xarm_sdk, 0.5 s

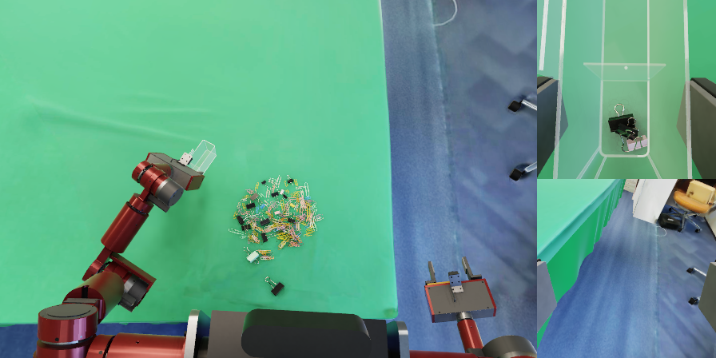R 289 -426 100, 93 2 -37, 13 -95 27, 78. L 551 315 57, 43 -22 -87, -45 -89 1, 57. Camera 7 46 1262, 40 2 -92, 5 -100 0
right.set_servo_cartesian([289.1, -425.8, 99.7, 143.9, -63.0, 40.8])
right.set_gripper_position(846)
left.set_servo_cartesian([550.6, 315.4, 56.9, 179.6, -29.0, -26.9])
left.set_gripper_position(625)

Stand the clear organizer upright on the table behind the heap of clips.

left.set_servo_cartesian([549.8, 314.8, 59.9, 179.6, -28.8, -26.9])
left.set_gripper_position(413)
